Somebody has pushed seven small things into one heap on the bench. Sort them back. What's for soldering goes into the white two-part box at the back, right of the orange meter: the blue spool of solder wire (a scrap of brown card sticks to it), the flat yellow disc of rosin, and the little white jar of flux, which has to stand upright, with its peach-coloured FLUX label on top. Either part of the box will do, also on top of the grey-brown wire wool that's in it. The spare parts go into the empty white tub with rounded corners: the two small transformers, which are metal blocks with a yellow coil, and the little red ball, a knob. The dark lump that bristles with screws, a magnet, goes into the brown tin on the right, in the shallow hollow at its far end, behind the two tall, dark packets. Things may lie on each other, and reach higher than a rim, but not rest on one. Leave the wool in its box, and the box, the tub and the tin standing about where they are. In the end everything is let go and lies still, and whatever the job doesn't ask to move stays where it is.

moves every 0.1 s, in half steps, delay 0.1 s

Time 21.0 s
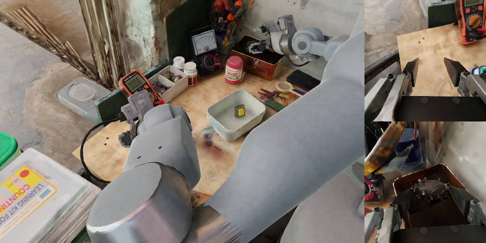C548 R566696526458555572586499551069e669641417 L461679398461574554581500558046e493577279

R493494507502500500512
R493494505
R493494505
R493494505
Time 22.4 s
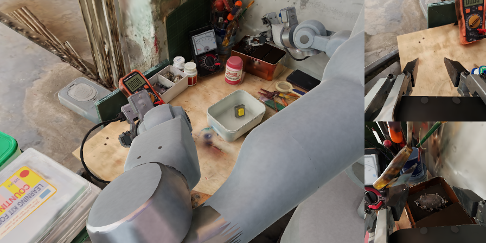C548 R567682523460549578589499546081e670641413 L461679398461574554581500558046e493577279

R531464439513518507500e533484453
R524482446510512505500
R517490458506508503500
R513500477
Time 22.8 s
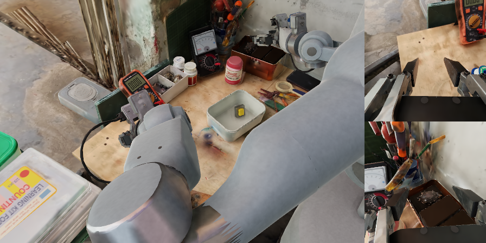C548 R571675515467539586593499536081e674639405 L461679398461574554581500558046e493577279

R505506487e512492503
R507506493e513492507
R507506495
R507508495
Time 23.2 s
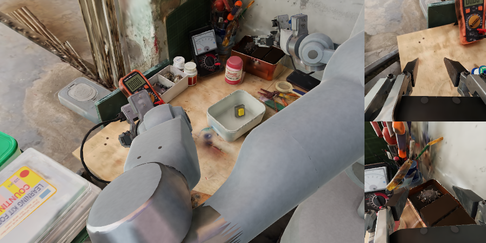C548 R571675514467539586593500536081e675639404 L461679398461574554581500558046e493577279

R507508495
R504506496
R502502498
hold
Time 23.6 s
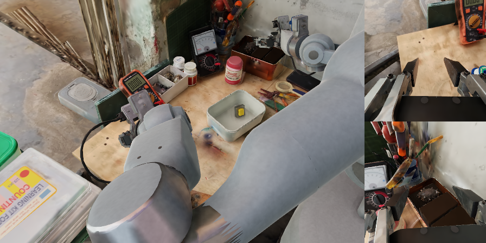C548 R572676514467540586593499536081e675639404 L461679398461574554581500558046e493578281

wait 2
L525510513494498501520
L551520528490496503520
L584530545486498502514
L592536546482498502500
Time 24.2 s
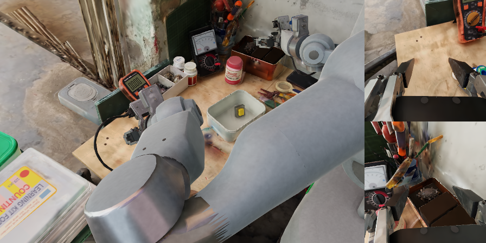C548 R572676514467540586593499536081e675639404 L467682402457576549579505561064e491582286

L597536551484500502500
L591536548483498504500e498584590
L592540546481496504500e510592596
L589538550484496502500
